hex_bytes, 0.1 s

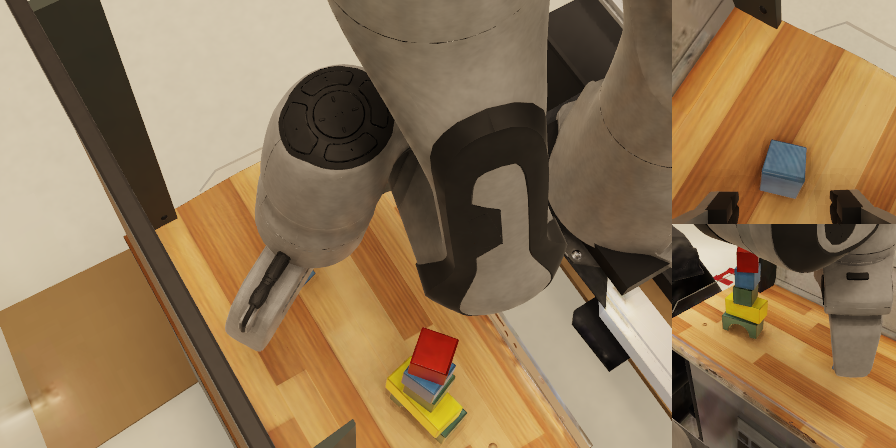R -32 807 324, -12 99 7, 48 0 88, 51. Camera 851, 0 91 41, 100 0 0

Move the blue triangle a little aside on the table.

8057FD84B8048017E8417
